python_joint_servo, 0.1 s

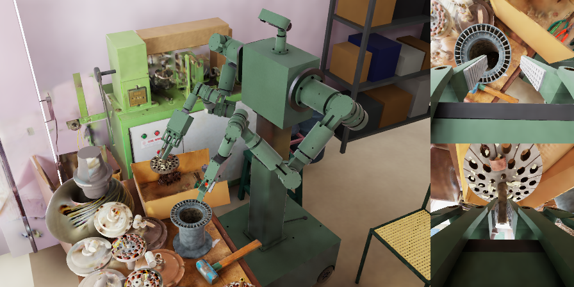R joints 117 -106 48 103 -15 -96 27, 504 -171 207, 66 15 -74, -21 98 1, 16. L joints -131 -95 124 -100 -28 115 15, 513 189 236, 19 -28 -94, -90 -43 -5, 62. Camera 1213 1297 1374, -46 -68 -56, -83 56 0
right.servo_j([2.038, -1.852, 0.846, 1.806, -0.261, -1.681, 0.469])
right.gripper.move(0.016)
left.servo_j([-2.283, -1.664, 2.171, -1.739, -0.493, 2.001, 0.254])
left.gripper.move(0.062)

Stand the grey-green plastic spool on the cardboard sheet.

right.servo_j([2.005, -1.854, 0.804, 1.730, -0.307, -1.596, 0.541])
right.gripper.move(0.000)
